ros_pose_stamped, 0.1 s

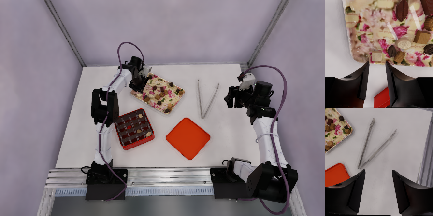R 330 -314 219, 83 23 -51, 26 -97 0, 61. L 489 168 64, 33 -17 -93, -51 -86 -2, 37. Camera -158 17 966, 50 1 -87, -1 -100 -2
right_pose: {position: {x: 0.3305, y: -0.3141, z: 0.2191}, orientation: {x: -0.862, y: -0.113, z: -0.490, w: 0.066}}
right_gripper: {position: 0.0606}
left_pose: {position: {x: 0.4888, y: 0.1685, z: 0.0639}, orientation: {x: 0.947, y: -0.259, z: 0.183, w: 0.041}}
left_gripper: {position: 0.0370}

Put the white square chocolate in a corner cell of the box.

right_gripper: {position: 0.0596}
left_pose: {position: {x: 0.4889, y: 0.1696, z: 0.0628}, orientation: {x: 0.947, y: -0.263, z: 0.179, w: 0.045}}
left_gripper: {position: 0.0382}
